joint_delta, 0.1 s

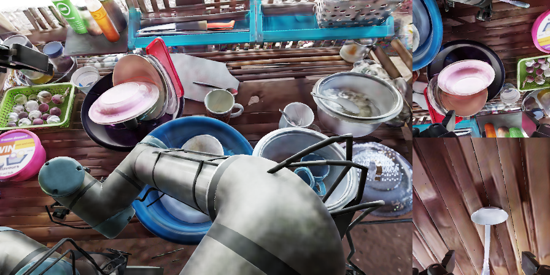R joints 150 -55 98 -157 -82 -17, 224 406 47, 8 41 -91, -98 20 1, 87. L joints 71 -126 113 -103 -82 -15, 377 359 415, 46 0 -89, 2 100 1, 88. Camera 66 -17 768, 46 6 -89, 8 -100 -3

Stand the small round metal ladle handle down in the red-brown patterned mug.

R503522490488497508460
